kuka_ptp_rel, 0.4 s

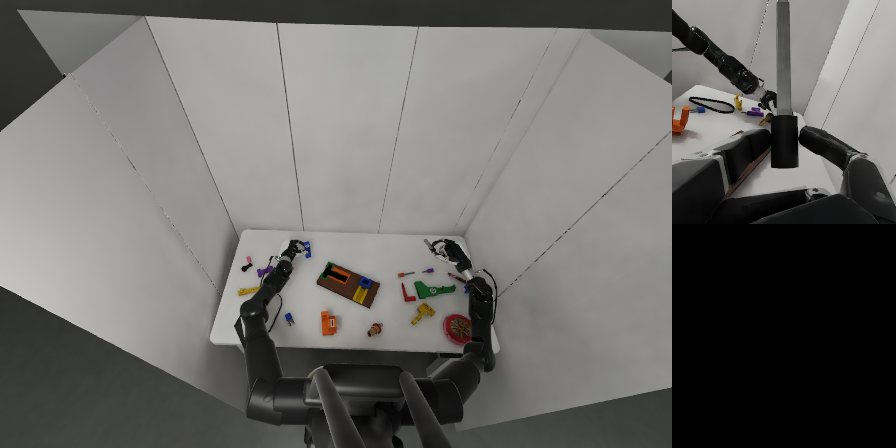R joints -24 -46 2 30 39 -5 34, 536 -342 280, 11 99 3, 94 -11 32, 19, tips -7 129 176, -6 171 176, -9 119 108, -35 125 113, -59 129 105. L joints -51 29 -70 49 -51 9 16, 677 187 67, 31 -81 -50, 93 36 -1, 19, tips 7 129 179, 7 171 177, 12 121 112, 39 124 115, 64 129 106. Camera -107 55 1200, 64 -1 -77, 1 -100 1

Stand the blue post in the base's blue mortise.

R: GRIP(0.0)
L: PTP_REL {A1 -3.39, A2 6.89, A3 1.01, A4 -10.58, A5 -3.00, A6 3.88, A7 -4.82}
L: GRIP(0.0)
